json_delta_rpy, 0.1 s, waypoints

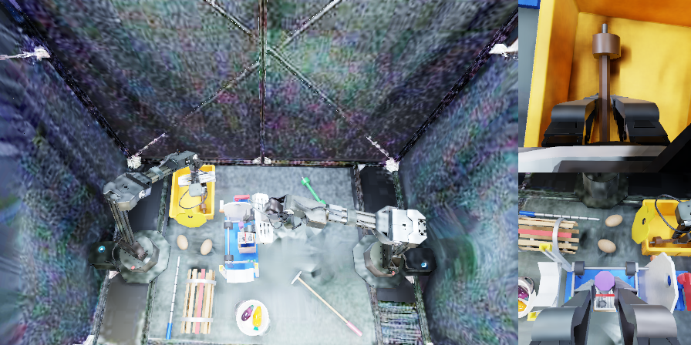R 48 59 301, -5 60 -80, 100 9 0, 16. L 269 262 26, -34 -6 -94, -20 98 1, 12. Camera -225 -6 1236, 45 2 -89, 2 -100 -1

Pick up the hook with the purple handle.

{"right": {"position": {"x": 2.2, "y": -6.9, "z": 0.0}, "rotation": {"roll": 0.0, "pitch": 0.0, "yaw": 2.6}, "grip": 0.00}, "left": {"position": {"x": -0.4, "y": 0.4, "z": -1.7}, "rotation": {"roll": 0.3, "pitch": -0.1, "yaw": 0.2}, "grip": 0.43}}
